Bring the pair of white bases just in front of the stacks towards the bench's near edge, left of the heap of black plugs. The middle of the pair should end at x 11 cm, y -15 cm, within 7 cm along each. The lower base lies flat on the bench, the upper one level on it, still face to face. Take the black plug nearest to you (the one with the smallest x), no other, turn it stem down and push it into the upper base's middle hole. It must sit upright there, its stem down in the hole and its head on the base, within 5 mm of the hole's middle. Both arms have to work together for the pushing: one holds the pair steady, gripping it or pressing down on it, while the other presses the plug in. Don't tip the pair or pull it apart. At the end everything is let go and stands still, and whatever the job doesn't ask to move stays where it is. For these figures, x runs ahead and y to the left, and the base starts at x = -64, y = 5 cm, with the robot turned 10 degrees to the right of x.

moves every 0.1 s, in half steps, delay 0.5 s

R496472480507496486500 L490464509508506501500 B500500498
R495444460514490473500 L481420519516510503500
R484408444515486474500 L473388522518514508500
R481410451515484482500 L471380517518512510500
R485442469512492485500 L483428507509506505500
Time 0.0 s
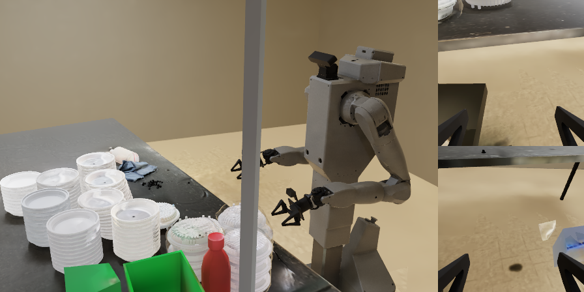C520 R520731768412539471468497595090e667723813 L560730646412536469467500594089e706722703 E500538

R488452473514492477500e216416796 L483428511511506506500e464518475
R494456468523490464500e150384798 L478418520517512506500e447532469
R495458460531486453483e128352770 L470414526517514506493e442516472
R493460458533478448483e122324744 L464402524516512508493e441500475
R497482478541486449492e168330709 L480438516511506504495e472486476
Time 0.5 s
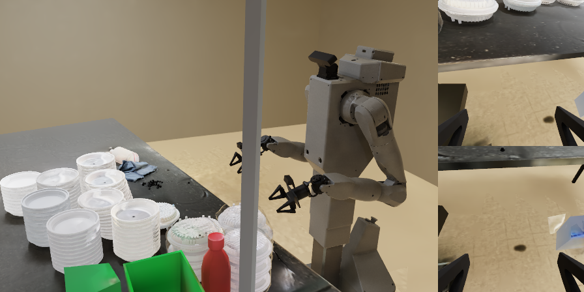C520 R518716757423554467459497591090e652725816 L555711652408535483477486596089e701723701 E500538

R501504490546486446500e201324680 L485456507504504506500e494470481
R499514496547480442487e210300660 L481456519509508503489e490456486
R498524512547486449487e261316629 L486470516511506499489e499450485
R495532528547494455493e315340595 L491474508504502501494
R488536528544488458500e317328583 L483462511508506503500
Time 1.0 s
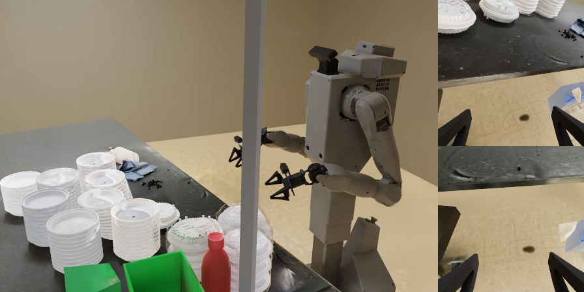C520 R516706748428557461454503589072e630715835 L548696658406535499488471595082e694720696 E500538

R486528529539496467500e369354556 L487470513508506501500
R483520524533498473500e392364537 L485468512508504503500e509434480
R482510511526494473487e362322537 L476458519513506505489e500424477
R478498509524500481487e334290547 L483464519510508501489e499442478
R476498502524500479493e275236535 L480460514509506503494e481464487
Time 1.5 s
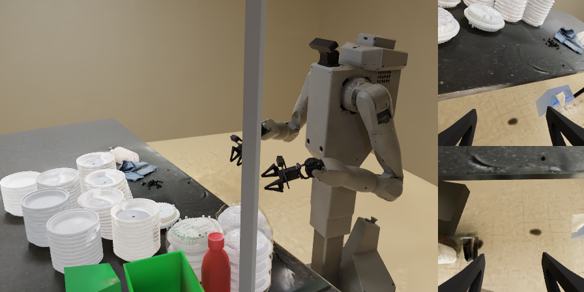C520 R518704742446575463447503584058e604695849 L546692662406534505493465594071e693711692 E500538

R477510500526498473500e277248516 L474452521511508504500
R475524512526502475500e294270514 L479462518509506503500
R469528521529502472486e301276506 L482468511508504503490
R468524525529504470486e310280498 L483474513508506503490e483504471
R459518533531504471494e322286494 L483476513508504503494e486504461
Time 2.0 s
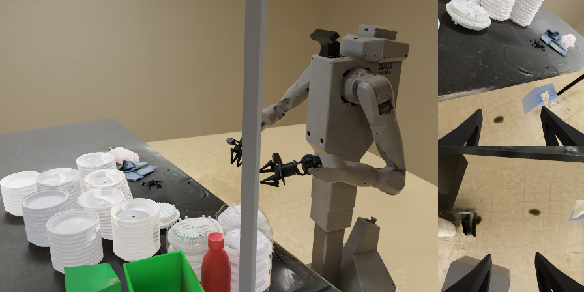C520 R519703739458585469441501581044e583673855 L541687666406532514498456590060e691702689 E500538

R457514538531506472500e334294490 L485478506504504501500
R457512540531506472500e348300488 L489478501503502503500
R454508541528508474500e359308485 L490480505505502504500e491502470
R453504543527508476500e371316483 L492482506506502502500e497500461
R452500543527508477500e379324482 L490484503
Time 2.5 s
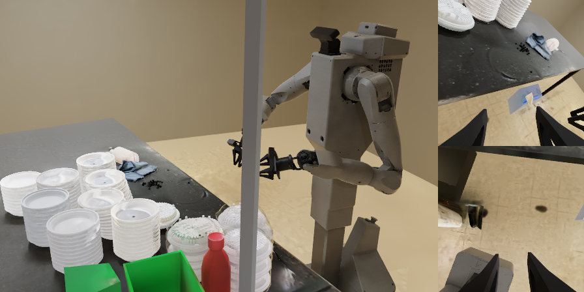C520 R521704733466589469436503577030e568659854 L536681673407529524506448585050e687701685 E500538

R452498541524508479500e391334479 L489482501501502503500
R454496541523508483500e405346482 L493484502e495498466
R455492539520510486500e420366487 L496488499e501498466
R457490538517510489500e436386491 L499494496
R459488534513508492500e451406494 L499492491
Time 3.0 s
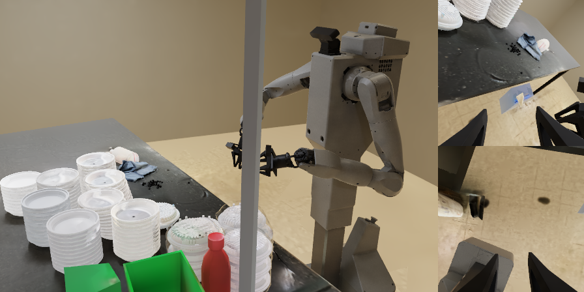C520 R521705732473593473435503576030e557649852 L535678675408527528509445583050e686700678 E500538

R462488529510508497500e465426498 L499492496
R469488523506506500500e477448500 L499492497
R475486512e489470502 L500492500
R485490506 L500494500
R496500505 L499496497
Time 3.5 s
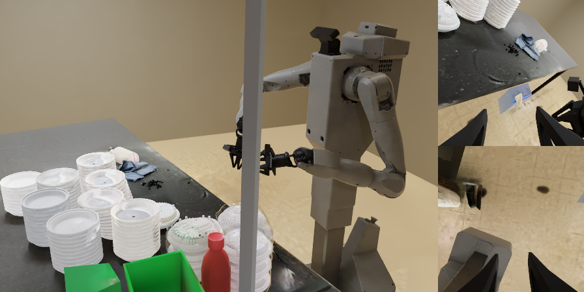C520 R519707734480596482436502577030e548636850 L534677675408526529510444583050e685700674 E500538

R500504506
R498504506 L500496500
R498504506 L500496500
R498504506
R499502504
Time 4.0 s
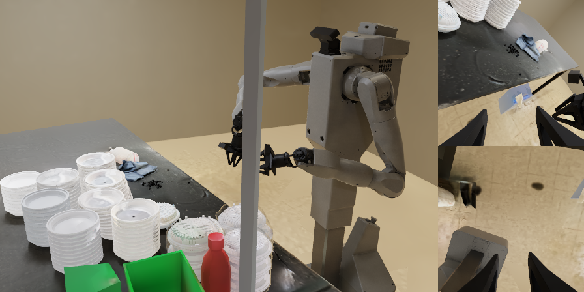C520 R515704736479596484437500578030e545630849 L534677675408526529510444583050e685700674 E500538

hold
hold
hold
hold
B505499500
B509498500
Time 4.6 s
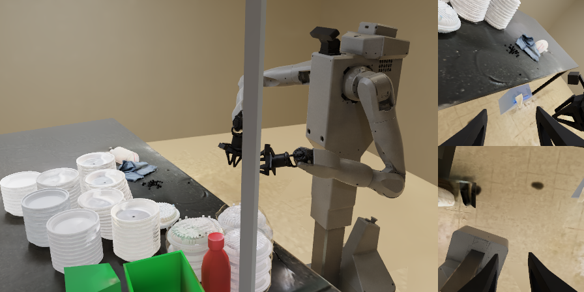C520 R515705736479597484438500578030e544630849 L534677675408526529510444583050e684700674 E500538

B514497500
B517496500
B519495500
B519495500
B519495500
B519496500
B519496500
B519496500
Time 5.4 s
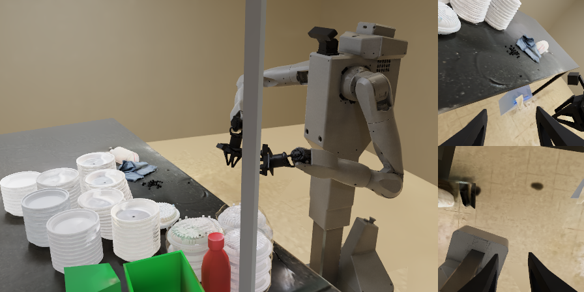C520 R512705736479597484438500578030e542630849 L530677674408526529510444583050e682700673 E500538

B519495500
B519495500
B519495500
B519495500
B519496500
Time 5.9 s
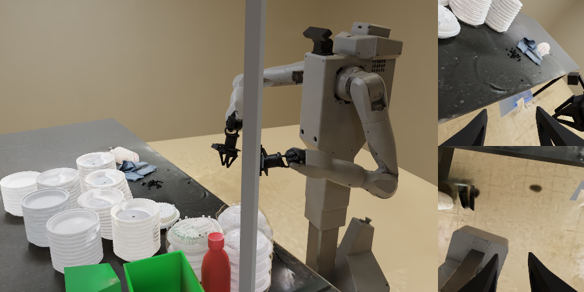C520 R506705735479597484438500578030e536630848 L524677674408526529510444583050e676700673 E500538

B519496500
B519496500
B519495500
B519495500
B519495500
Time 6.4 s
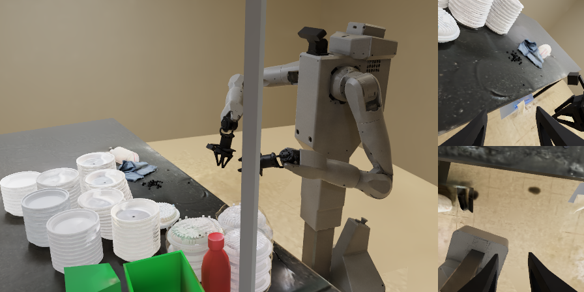C520 R500705734479597484438500578030e530630847 L518677673408526529510444583050e669700672 E500538

B519495500
B519496500
B519496500
B519496500
B519495500
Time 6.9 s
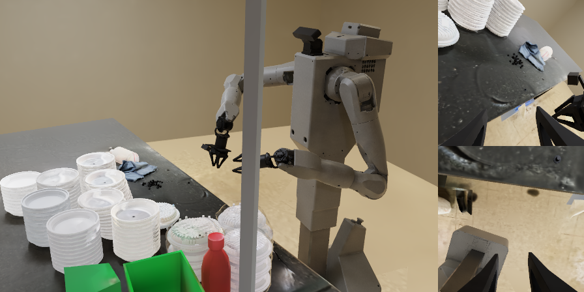C520 R494705734479597484438500578030e524630846 L512677672408526529510444583050e663700671 E500538

B519495500
B519495500
B519495500
B519496500
B519496500
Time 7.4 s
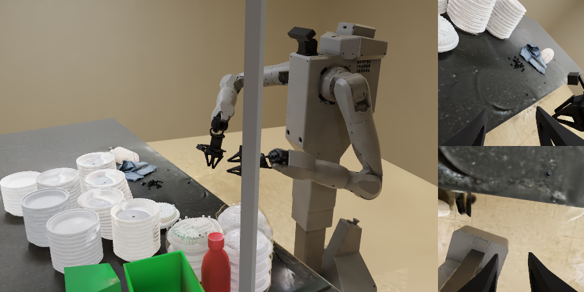C520 R487705733479597484438500578030e517630845 L505677671408526529510444583050e657700670 E500538

B519496500
B519495500
B519495500
B519495500
B519495500
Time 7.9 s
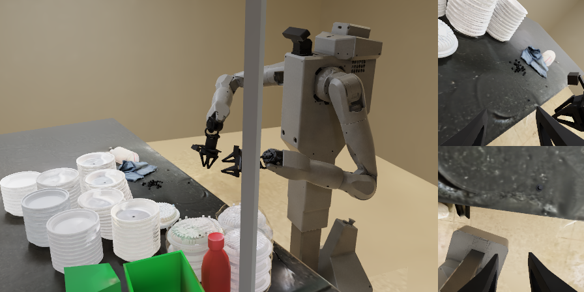C520 R481705732479597484438500578030e511630845 L499677670408526529510444583050e651700669 E500538

B519495500
B519495500
B519496500
B519496500
B519496500
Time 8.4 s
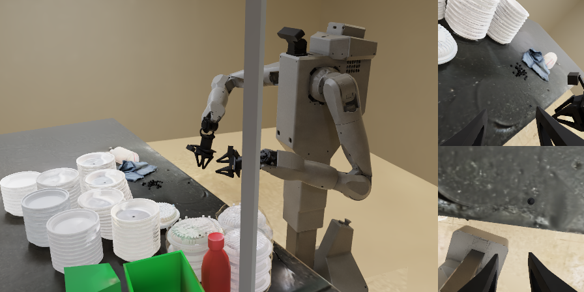C520 R476705731479597484438500578030e505630844 L494677670408526529510444583050e645700669 E500538

B514496500
B509497500
B505498500
hold
hold
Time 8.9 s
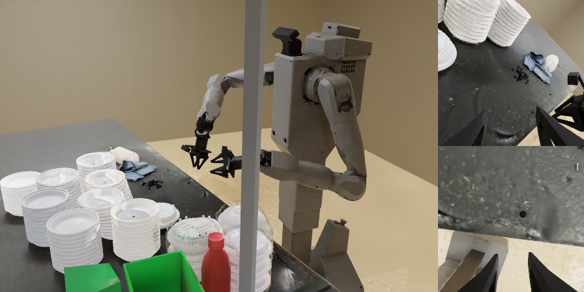C520 R470705730479597484438500578030e500630843 L488677669408526529510444583050e640700668 E500538

hold
hold
R486520497506512489495
R475536493511522480495
R472530490509516486500
